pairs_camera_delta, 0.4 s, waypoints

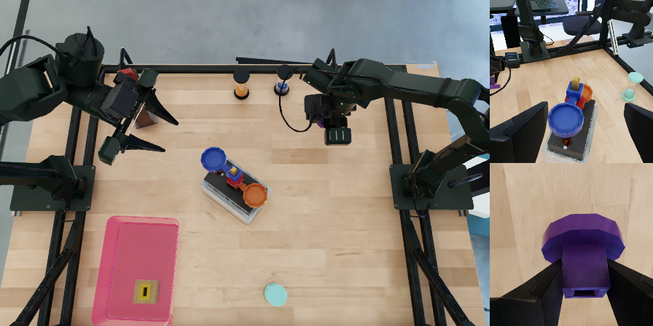R 229 -127 930, -1 14 99, -1 -99 14, 26. L -150 -53 658, 85 44 28, -36 89 -28, 55. Camera 932, -1 -31 -95

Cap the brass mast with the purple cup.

R: position x=-107 y=+1 z=-39 rotation rx=-2.2 ry=-19.9 rz=+5.1 grip=-26 | L: position x=+0 y=+0 z=+0 grip=+1
